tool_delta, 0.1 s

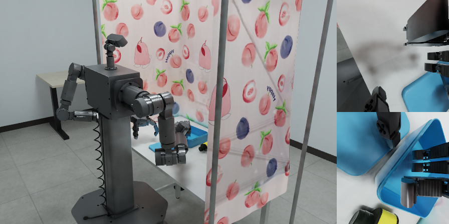R 78 838 1785, -4 99 14, -67 7 -74, 41, tips -59 -66 137, -69 -114 135, -45 -132 134, -6 -90 63. L -166 816 1801, -6 97 -23, 74 20 64, 123, tips -62 50 146, -91 186 128, -72 216 121, -11 105 32. Camera 874, 0 34 94, 100 0 0

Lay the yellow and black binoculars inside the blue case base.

R497497470500500503511t500503502i498496502m498496502r500500500 L498499502501500500501t501500500i500500500m500500500r500500500
